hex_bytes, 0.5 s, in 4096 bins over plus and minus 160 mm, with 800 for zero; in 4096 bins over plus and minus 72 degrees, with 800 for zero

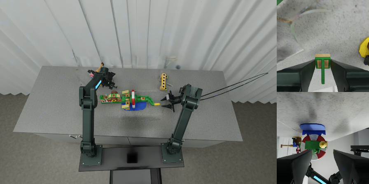R 181 1028 437, -90 42 -3, 4 0 -100, 45. L -249 1060 611, 12 97 23, -87 0 48, 31. Camera 1137, -1 89 46, 100 1 0

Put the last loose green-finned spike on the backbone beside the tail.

8008008008008008007C26274082F288F8059FFD10
